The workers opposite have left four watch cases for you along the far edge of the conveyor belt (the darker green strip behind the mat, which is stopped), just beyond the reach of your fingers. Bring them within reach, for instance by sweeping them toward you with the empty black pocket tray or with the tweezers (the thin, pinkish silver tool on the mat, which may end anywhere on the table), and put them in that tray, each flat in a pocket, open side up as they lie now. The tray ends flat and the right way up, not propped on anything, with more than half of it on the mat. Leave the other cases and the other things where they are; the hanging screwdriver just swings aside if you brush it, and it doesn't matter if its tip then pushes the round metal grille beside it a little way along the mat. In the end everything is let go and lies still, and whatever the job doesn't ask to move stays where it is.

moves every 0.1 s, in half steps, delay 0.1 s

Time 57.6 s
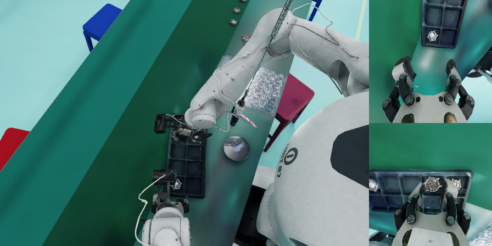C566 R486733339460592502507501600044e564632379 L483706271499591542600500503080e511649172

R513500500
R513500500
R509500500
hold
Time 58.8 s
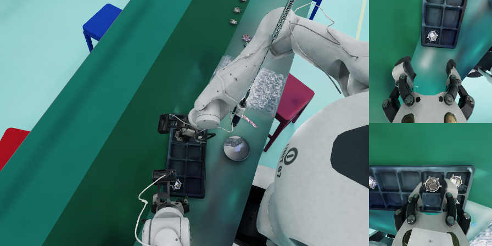C566 R488735339460591503507500600044e566633379 L483706271499591542600500503080e511649172

R499524498
R499514498500500500514
R500504500500500500506
hold
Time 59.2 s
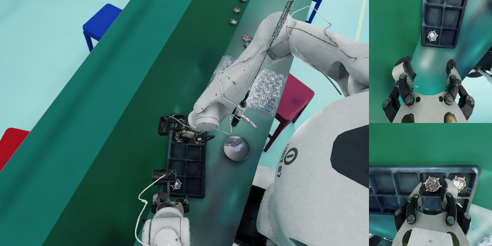C566 R488738339460592503507500600047e565635378 L483706271499591542600500503080e511649172

hold
hold
hold
R498486501
R498470501
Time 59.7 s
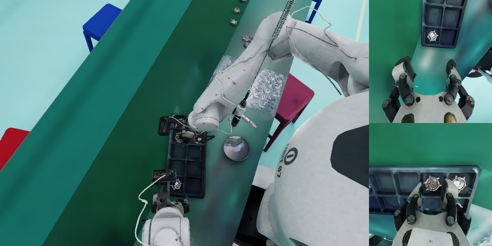C566 R488737339460592502507501600047e566633379 L483706271499591542600500503080e511649172

R505442518
R511422533500498500500
R516434552501496502532
R519454558501496502532
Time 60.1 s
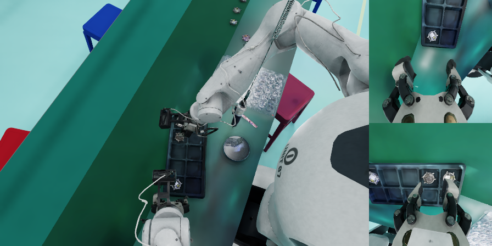C566 R491725344459591501505501600060e571627384 L483706271499591542600500503080e511649172

R527466563502496499520
R514476540e541488517
R515476542e543490513
R524474546497496499500
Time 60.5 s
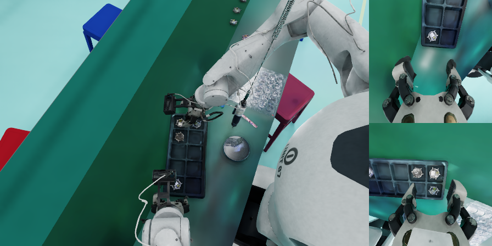C566 R495720354460592501503500600080e580621389 L483706271499591542600500503080e511649172

R527468563
R514476544501498502500
R517476541
R524472549500496500500
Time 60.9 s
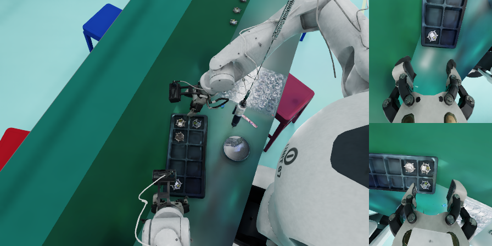C566 R500715363460592499500501600080e589617391 L483706271499591542600500503080e511649172

R526468566502496499500
R516476543
R515476542501498502500
R522472550
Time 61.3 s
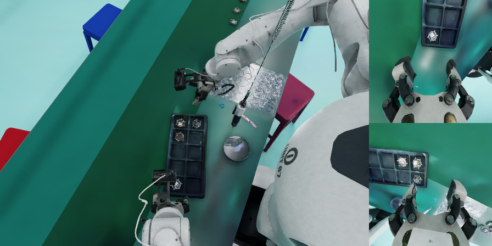C566 R504710373460592498496501600080e597614392 L483706271499591542600500503080e511649172

R527470563500498500500
R514478544
R509480538503500501500
R511480533e526502498
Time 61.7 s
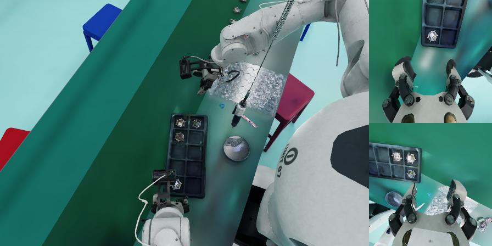C566 R508706382460592497494501600080e604612392 L483706271499591542600500503080e511649172

R512480535501498502500e526502498
R511488526
R509492522
R503490519
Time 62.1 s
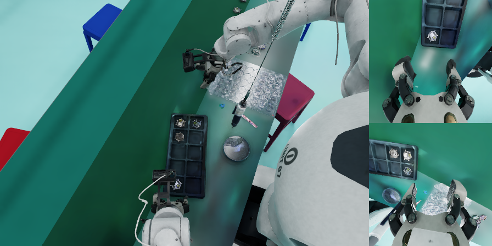C566 R511703387460592497493500600080e608612392 L483706271499591542600500503080e511649172

R502490517
R504490516
R504490516500498500500
R503490514
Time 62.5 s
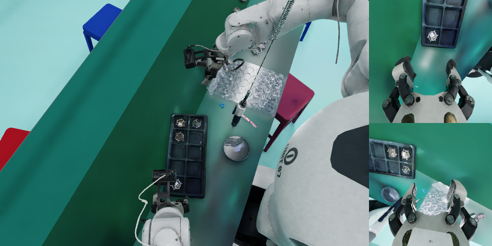C566 R512702390460592496492501600080e610611391 L483706271499591542600500503080e511649172

R500492513
R499494507
R497496504
R497496504
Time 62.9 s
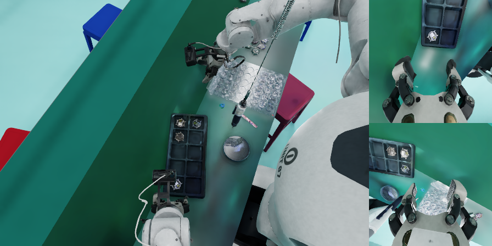C566 R512701391460592496492501600080e610611391 L483706271499591542600500503080e511649172

R498498501
R498498501
hold
hold
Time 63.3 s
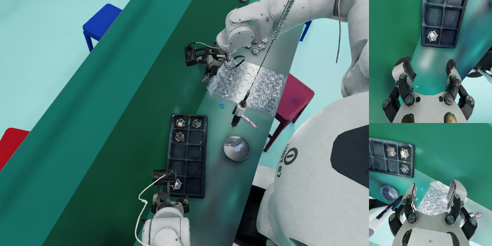C566 R512701391460592496492501600080e610611391 L483706271499591542600500503080e511649172

hold
hold
hold
hold
